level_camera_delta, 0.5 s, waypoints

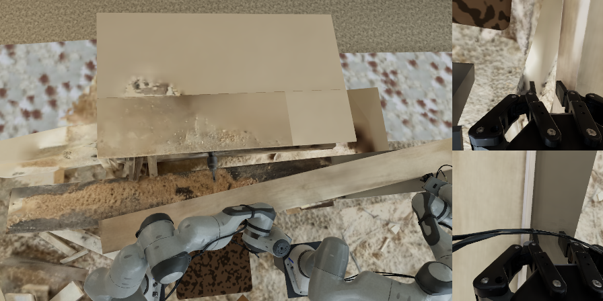R 1011 1457 183, 17 93 32, 28 26 -92, 35. L 194 1455 -8, -6 96 27, -22 -27 94, 35. Camera 1489, 1 97 24, 100 -1 0

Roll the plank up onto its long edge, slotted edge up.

R498500515502500501501 L497501517502500501501
